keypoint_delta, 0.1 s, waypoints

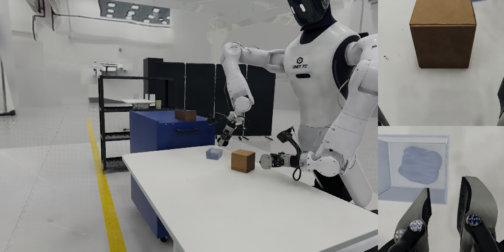R 174 311 1296, -44 89 8, 36 10 93, 25. L 326 301 1013, -76 11 64, 64 0 76, 114. Camera 377, 0 16 99, 100 -1 0

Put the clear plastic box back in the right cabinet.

R490521503501501505498500496 L500501500503498504497501496
